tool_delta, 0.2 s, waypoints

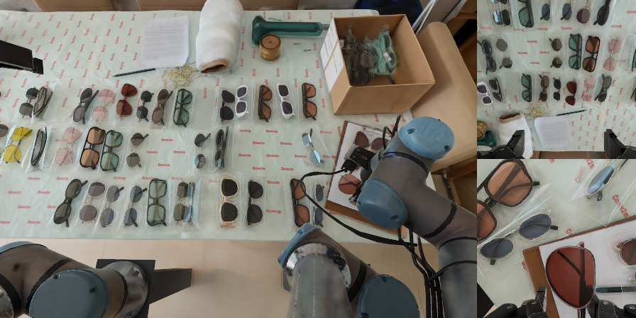R 326 674 185, 5 100 -4, 61 0 79, 47. L -378 309 302, 4 86 51, -100 2 5, 88. Camera 754, -1 92 40, 100 2 0

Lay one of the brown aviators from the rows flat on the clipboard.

R493490509500500505460
